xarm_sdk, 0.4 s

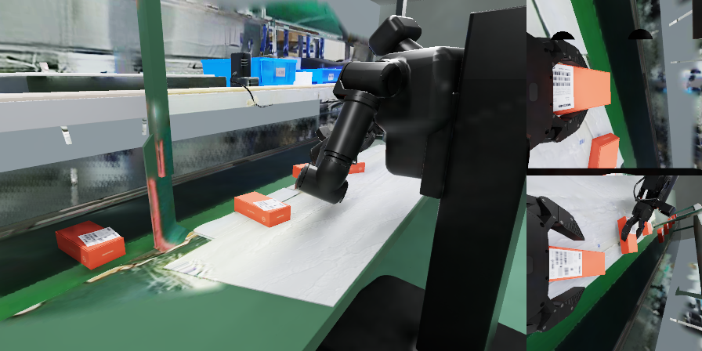R 395 -294 101, 25 69 -68, 94 -35 -1, 108. L 374 6 48, 74 -12 -66, -16 -99 -1, 91. Camera -468 1031 433, 71 -64 -29, -67 -74 0
right.set_servo_cartesian([395.5, -293.8, 101.0, -179.5, -47.5, 69.3])
right.set_gripper_position(850)
left.set_servo_cartesian([374.4, 6.3, 48.2, -179.5, -48.5, -9.8])
left.set_gripper_position(716)

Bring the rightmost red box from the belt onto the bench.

right.set_servo_cartesian([395.5, -293.8, 101.0, -179.5, -47.4, 69.3])
right.set_gripper_position(849)
left.set_servo_cartesian([367.2, 4.5, 29.1, -179.8, -47.8, -9.8])
left.set_gripper_position(395)
